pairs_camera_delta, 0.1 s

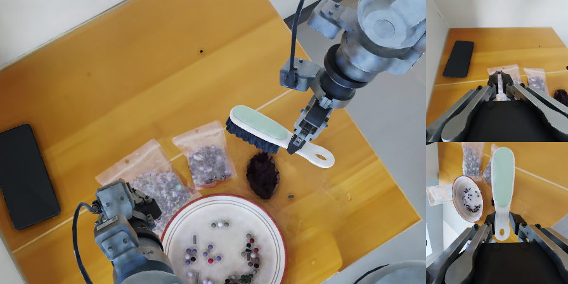R 128 1 1078, -29 56 78, 47 -63 62, 31. L -143 66 1072, -24 -42 87, 89 -46 2, 7. Camera 1139, 0 -28 -96

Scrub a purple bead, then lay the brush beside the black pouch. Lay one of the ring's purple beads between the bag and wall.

R: position x=+19 y=+11 z=+10 rotation rx=+6.8 ry=+5.1 rz=+2.7 grip=-31 | L: position x=-29 y=+13 z=-4 rotation rx=-4.6 ry=-0.3 rz=-8.2 grip=-6
